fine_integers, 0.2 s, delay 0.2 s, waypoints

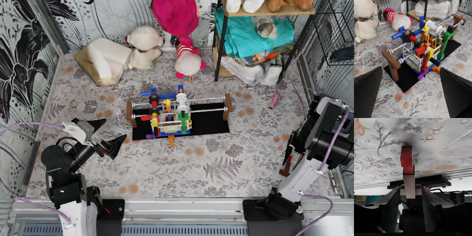R 155 -388 49, -40 24 -89, -52 -85 0, 34. L 211 222 234, 79 -62 2, -62 -79 0, 89. Camera -157 -10 963, 49 3 -87, 1 -100 -3
15501,-38766,4911,-28221,7981,6961,3415,21143,22176,23412,18216,-6332,18521,8930

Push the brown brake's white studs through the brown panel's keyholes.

15191,-38357,3568,-28360,7812,6749,3403,21143,22181,23401,18180,-6395,18519,9020
